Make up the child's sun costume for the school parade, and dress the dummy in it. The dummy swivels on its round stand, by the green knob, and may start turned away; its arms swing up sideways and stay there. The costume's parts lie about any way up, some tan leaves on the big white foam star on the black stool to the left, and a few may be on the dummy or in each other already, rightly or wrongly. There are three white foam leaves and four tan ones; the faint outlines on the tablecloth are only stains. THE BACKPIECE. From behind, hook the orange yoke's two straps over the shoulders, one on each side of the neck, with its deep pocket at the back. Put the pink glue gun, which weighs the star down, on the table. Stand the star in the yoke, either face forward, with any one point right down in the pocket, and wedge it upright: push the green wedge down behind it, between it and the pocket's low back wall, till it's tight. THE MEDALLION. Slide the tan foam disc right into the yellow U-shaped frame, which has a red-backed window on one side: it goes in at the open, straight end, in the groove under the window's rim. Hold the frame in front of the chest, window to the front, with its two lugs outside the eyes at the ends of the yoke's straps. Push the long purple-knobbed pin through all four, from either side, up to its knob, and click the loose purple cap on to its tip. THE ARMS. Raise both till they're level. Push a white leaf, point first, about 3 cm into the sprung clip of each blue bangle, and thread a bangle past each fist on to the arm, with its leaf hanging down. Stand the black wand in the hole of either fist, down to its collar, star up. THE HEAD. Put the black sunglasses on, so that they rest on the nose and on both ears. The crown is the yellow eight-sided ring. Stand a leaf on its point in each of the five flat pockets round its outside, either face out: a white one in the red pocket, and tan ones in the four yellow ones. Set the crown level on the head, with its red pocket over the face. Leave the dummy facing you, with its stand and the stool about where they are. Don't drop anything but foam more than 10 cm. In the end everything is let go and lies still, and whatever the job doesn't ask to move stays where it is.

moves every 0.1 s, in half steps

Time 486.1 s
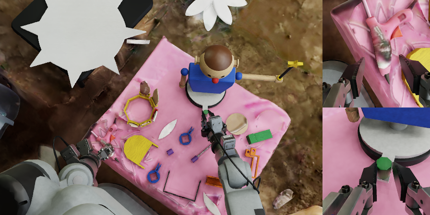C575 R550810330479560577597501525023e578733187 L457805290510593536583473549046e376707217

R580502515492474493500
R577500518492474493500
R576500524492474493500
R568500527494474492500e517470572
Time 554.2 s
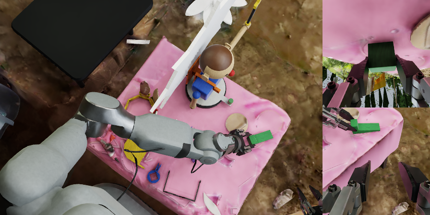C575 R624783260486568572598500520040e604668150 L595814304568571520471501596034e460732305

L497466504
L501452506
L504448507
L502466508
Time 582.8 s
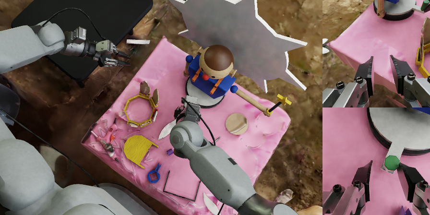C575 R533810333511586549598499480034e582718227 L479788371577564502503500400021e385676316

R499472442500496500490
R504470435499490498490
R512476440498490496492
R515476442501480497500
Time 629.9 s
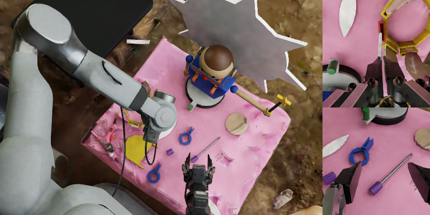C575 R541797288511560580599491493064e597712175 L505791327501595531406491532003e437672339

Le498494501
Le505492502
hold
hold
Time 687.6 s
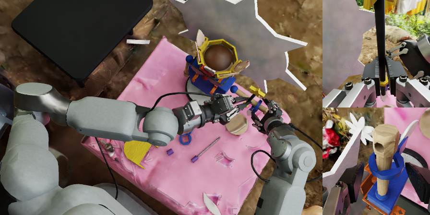C575 R588777327487575565451552431058e569740192 L575743322587534535537501407009e419725309

R505468470
R515452456
R518450448
R517458455
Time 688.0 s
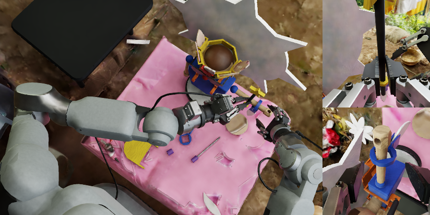C575 R591768319487575565451552430058e571739187 L575743322587534535537501407009e420726309

R531482457 L527502500
R546504454 L555506501
R560516446e517486451 L569504502
R539512466e512488467 L541504506
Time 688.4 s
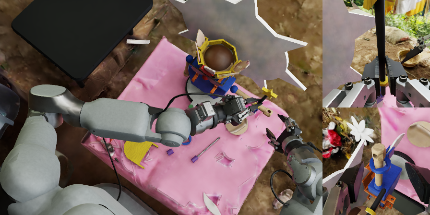C575 R599768311487574566451553431058e574737179 L585744322588534535537500407009e428729309

R535514468 L536504504
R533514469 L539506505
R544516463 L544504502
R536512470 L534504505
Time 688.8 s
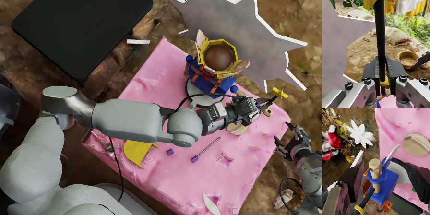C575 R605770306487574566451553431058e575735175 L592745322587534535537500407009e435730309

R527510474 L527504504
R519510481 L519502501
R511506490e490508498 L516506501
R504502495e488508504 L513508500
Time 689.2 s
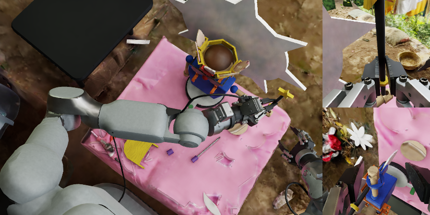C575 R608771303488575565451553431058e575735174 L596746322587534535537500407009e439731308

L512508501
L510506502e511494508
L510506502e511492508
L510506502
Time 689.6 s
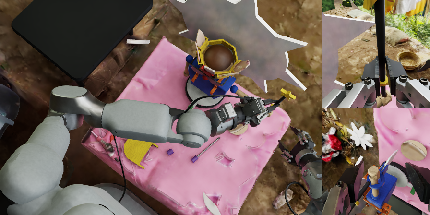C575 R608771303488575565451553431058e574735174 L598748322587534535537500407009e441730309

L510506502
L507502501
L502500504
hold
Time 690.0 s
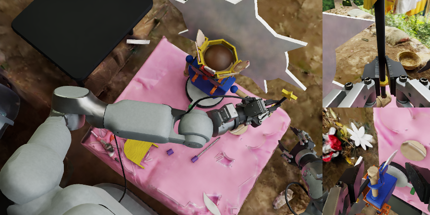C575 R608771303488575565451553431058e574736174 L599749322587534535537500407009e442730309

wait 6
L500504500
L497510499
L498514496
L498516496
L499516498
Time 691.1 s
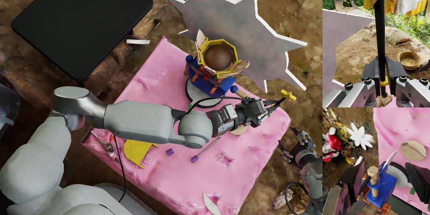C575 R608771303488575565451553431058e574736174 L599750322587533535537501407009e442731309

L499516498
L499516498
L499520498
L499516498
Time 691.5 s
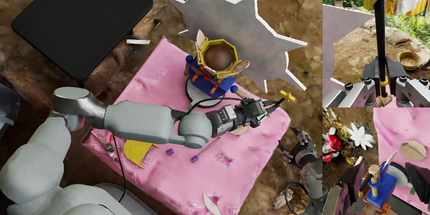C575 R608771303488575565451553431058e574736174 L599752322588533535537500407009e442731308

L499510498
L499506498
L497506499
L497506499
L499504498
L499504498
L499504498
L499504498
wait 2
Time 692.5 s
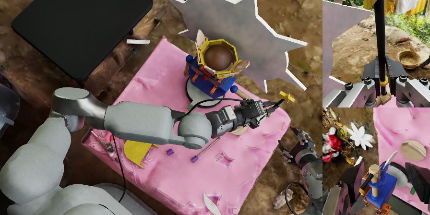C575 R608771303488575565451553431058e574736174 L599753322587533535537500407009e442731308

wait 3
L501500502
L501498502
L503498501
L503496501
L503500501
L503504501
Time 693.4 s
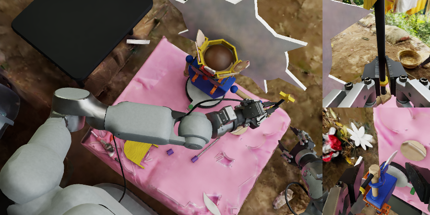C575 R608771303488575565451553431058e574736174 L599754322587534535537501407009e442731308

L503506501
L501508502
L501510502
L500510500
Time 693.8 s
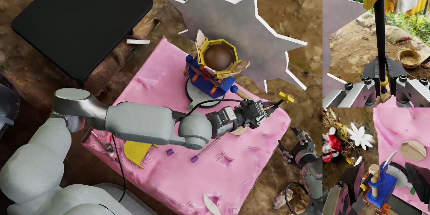C575 R608771303488575565451553431058e574736174 L600756322587534535537501407009e442731308

L500506500
hold
hold
hold
R482500478503490494492 L502504499
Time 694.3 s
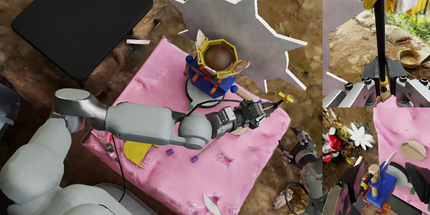C575 R607771302487574566452553430057e574735173 L600756322587534535537501407009e442732307

R463498454505478488492 L502510499
R462500448504480487494 L500512500
R462496450504480487500 L500514500
R453498445506476486500e475494439 L500514500
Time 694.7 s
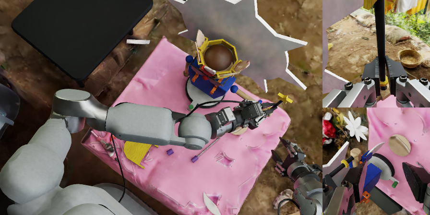C575 R599771293484573566469560426051e571734161 L600758322587533535537500407009e442732307

R462498450504480487500e473496449 L499514498
R461498451504480487500 L501512497
R459496447506476486500 L502514499
R462500450502480487500 L500514500
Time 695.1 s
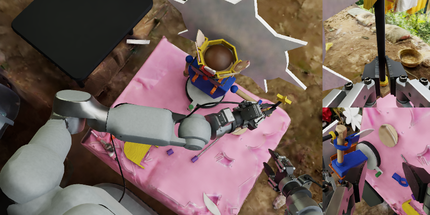C575 R591770283480572566487565425051e567731149 L600761322587534535537501407009e442732306

R462502450504480487500 L499508498498500501518
R456498446505474484500 L499502498498500501518
R465504455503480489500 L502500499500500500515
R466502457504478487500 L502498499500500500506
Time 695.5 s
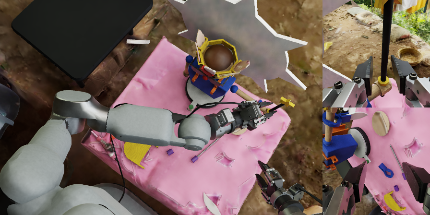C575 R583770274477572566505568427051e565726139 L600762322587534535537500407025e442732306

R459504447505472484500e512432433
R469504462503482489500e529426444
R469510458502480487500
R456512451505472484500
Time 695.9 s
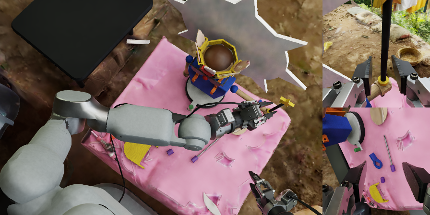C575 R578770267474572565521570432051e566716130 L600762322587534535537500407026e442732306

R454514447506468481500e518422452 L483490493
R458512450506468481500e548392457 L463482485
R461518451502468483500 L442484483500498500474
R463518459502472486500 L431488484499498498474
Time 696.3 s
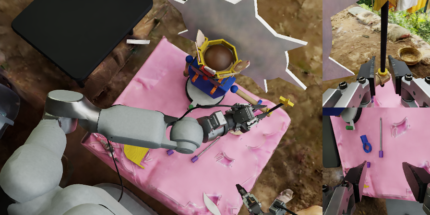C575 R569773257470572562545568443051e571701122 L594760320587534536538501407017e437732306

R476512472503480489500e527442491 L439490487499498498483e440504484
R478510475503480489500e531440495 L436500495499494498500e441506477
R478516471502478487500 L432508499496492497500
R474516471503478489500 L425516503497492499500
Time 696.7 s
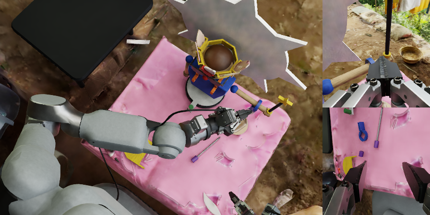C575 R564776251467573559561564454051e576690120 L579760318586534539541499409000e423732303

R478514475505480488500e533444507 L427516507499490498500
R481514476504478487500e549430515 L428518508498490496500
R476520472502476487500 L429522510498492496500
R476518476503478489500 L431526518499492498500e440490475
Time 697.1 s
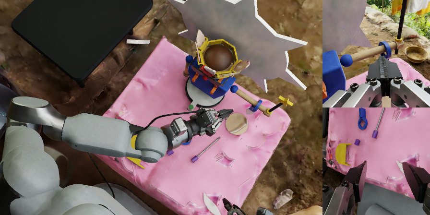C575 R561778247465574557574560468051e581680122 L565764320584532544547497412000e411729300

R480518479502478487500e542448528 L433530523500490500500e445490472
R483518480502478487500e551438537 L435532523499490498500
R480522474502476487500 L438534528502492499500
R482522478503478489500 L439538534502492499500
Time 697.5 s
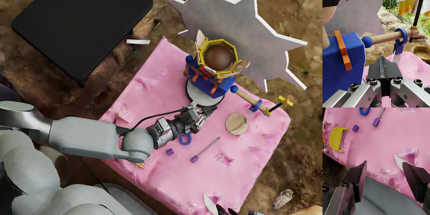C575 R557782243463576553583553482051e588673126 L553770325582530549552496415000e402727296

R489518483505480488500e513492511 L441540538502492499500
R494518488504480487500e506500508 L443544539503492501500
R492522484504478487500 L447544541503492501500e474494480
R493520490505480488500 L451544544503492501500e477498478
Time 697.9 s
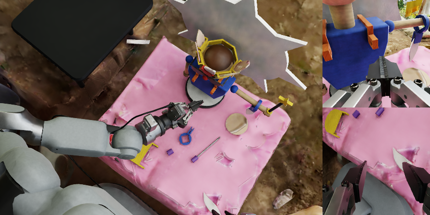C575 R554786240462578550589545498051e588675127 L543777332579529553557496418000e397725294

R494522492504480487500 L452546550503492501500
R495522496504480487500 L456548550504494500500
R495520496505480488500 L457548552504494500500
R498524496505480488500 L462552553503494501500
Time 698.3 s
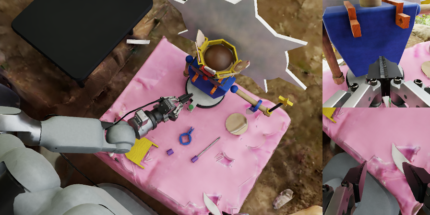C575 R553790238462580547592536513051e586680126 L535786341577527557560497420000e396725292

R499526498505480488500 L467550558503494501500
R500526500505480488500 L471548558504494500500
R503526501504480487500e501524511 L476546558504496500500e514520488
R504528503504478487500e502526512 L476548558504496500500e518522486
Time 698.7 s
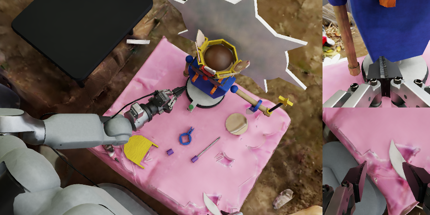C575 R553795238463582544592526529051e585686127 L530795351576525560562498422000e398727291

R502528504505478488500 L471548560504494500500
R505534509506476486500 L481532537
R507542510507472483500 L491510518
R508542511507472483500 L502496504
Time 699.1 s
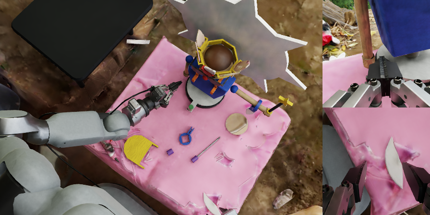C575 R553803239464584541587514548051e584694129 L527800357574525562564500423000e400729290

R509536509506476486500 L502498504
R507528510505480488500 L502498504
R505518506503490494500 L501496502
R505514504502492495500 L501496502
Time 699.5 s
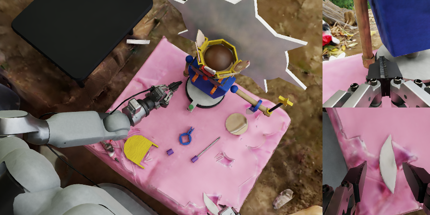C575 R554807241466585539581506558051e584699132 L527800357575525562564500423000e400729290

R505516502502490495500 L501496502
R502514504502490495500 L501498502
R504514503502492495500
R504512503502492495500 L501496502
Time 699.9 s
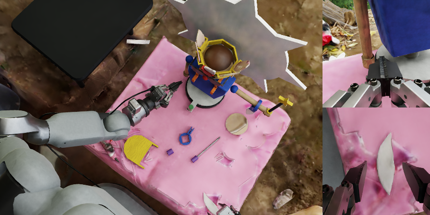C575 R554810241466586538577502564051e584701133 L527800357575525562564500423000e400729290

R505514502502492495500 L499496503e499506489
R504512503503492496500 L499498503e499506489
R501508502 L501498502
R502506499
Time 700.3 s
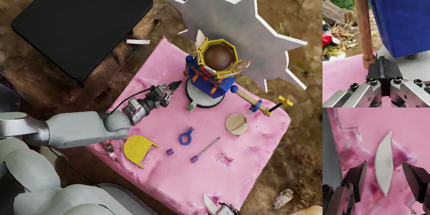C575 R555812242467586538575499567051e584702134 L527800357574524562564500423000e400730289

hold
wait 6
R499504503
R497508504
R497510504
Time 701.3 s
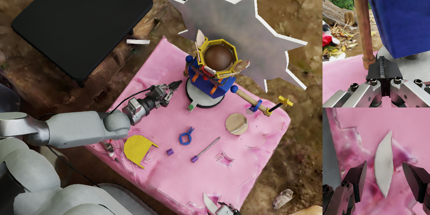C575 R554813242467586538574499567051e583704135 L528800357575524562564500423000e400730289

R498508501
R499508503
R497508504499498498500
R496510505
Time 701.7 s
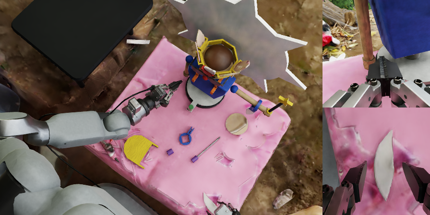C575 R554815243467587538574499567051e583705135 L528800357575524562564500423000e400730289

R497506504
R499508503
R499510503
R496512505
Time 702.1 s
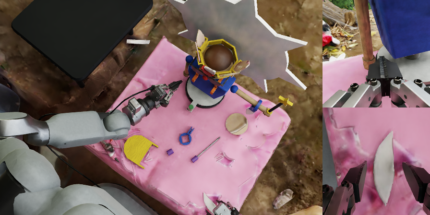C575 R553816243467587537574499568051e582707136 L528800357575524562564500423000e400730289

R499508503
R499508503498498501500
R501510502
R499508503
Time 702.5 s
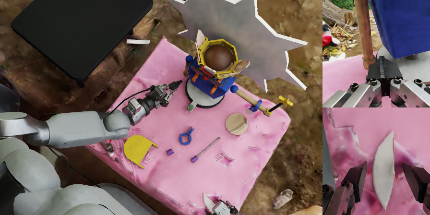C575 R553818244466587536573500568050e582709138 L528800357575524562564500423000e400730289

R500510500
R498510501
R500500500
R500500500
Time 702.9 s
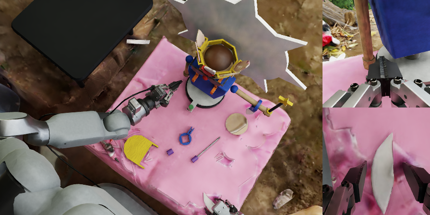C575 R553818245466587537573499568050e582710138 L528800357575524562564500423000e400730289

hold
hold
R499502498500500500460
R499502498500500500460
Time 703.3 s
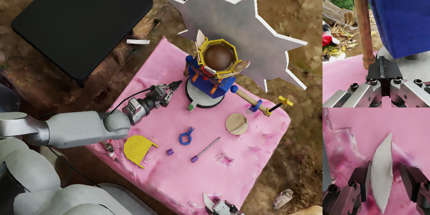C575 R553818245466587537573499568033e582710138 L528800357575524562564500423000e400730289

R499502498500500500460
R498502496500500500474
R498502496500500500474
R500502496500500500474
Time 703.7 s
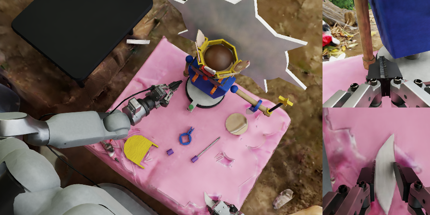C575 R553818246466586537573499568027e582710138 L528800357575524562564500423000e400730289

R500484496
R500466496
R500454500
R498452501
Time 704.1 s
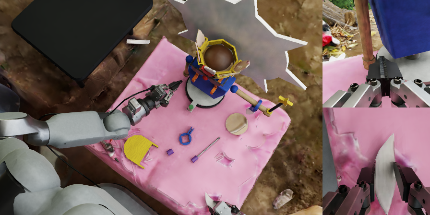C575 R553812245467587537573499568027e583707137 L528800357575524562564500423000e400730289

R497470499
R497488499
hold
hold
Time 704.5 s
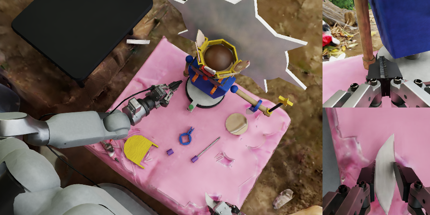C575 R553810245466587537573499568027e584705136 L528800357575524562564500423000e400730289

hold
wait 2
L516506519
L531512538
L541514549
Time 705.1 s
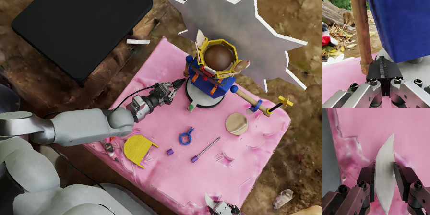C575 R553810245466587537573499568027e584705136 L531801360575524561563499423000e403732290

L541516549
L513514547502498499500
L485510549504494498500
L459506551504490500500e501506488
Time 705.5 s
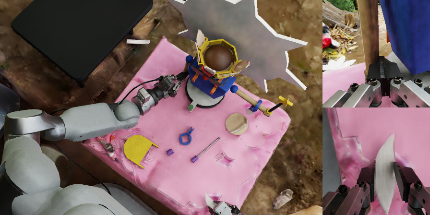C575 R553810245466587537573499568027e584705136 L535803369575522563564500423000e410734291

L450498551504488498500e493506483
L437488557504484495500
L437480557504484495500
L441470551505486497500
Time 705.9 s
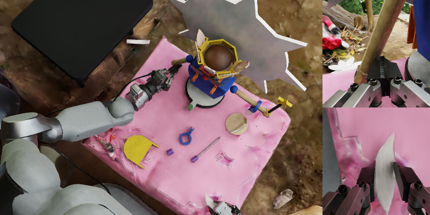C575 R553810245466587537573499568027e584705136 L526801376570519568570500428000e408735289

L442462548505486497500
L448454543505486497500
L453450540504486495500e474494484
L461442534506486495500e475496482
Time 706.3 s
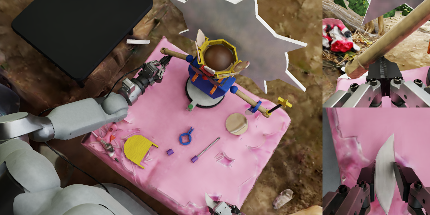C575 R553810245466587537573499568027e584705136 L517794383565516574575500434000e403732288

L465438532506486495500
L474438523504488495500
L479436520504490495500
L487444514505492497500
